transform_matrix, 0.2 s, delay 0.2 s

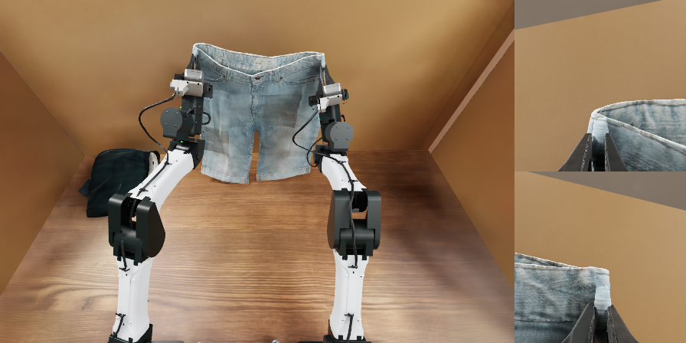R 597 -233 492, 62 17 76, -6 -96 26, 9. L 601 107 525, 70 -11 71, 5 -98 -20, 9. Camera -41 -67 838, 64 2 -77, 1 -100 -3
right matrix: -0.779 -0.060 0.624 0.597 0.206 -0.964 0.165 -0.233 0.591 0.257 0.764 0.492; gripper: 0.009
left matrix: -0.715 0.045 0.698 0.601 -0.170 -0.979 -0.111 0.107 0.678 -0.197 0.708 0.525; gripper: 0.009

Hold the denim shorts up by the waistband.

right matrix: -0.796 -0.068 0.601 0.594 0.212 -0.962 0.173 -0.231 0.566 0.265 0.781 0.507; gripper: 0.000
left matrix: -0.716 0.045 0.697 0.600 -0.162 -0.981 -0.103 0.108 0.679 -0.187 0.710 0.531; gripper: 0.000
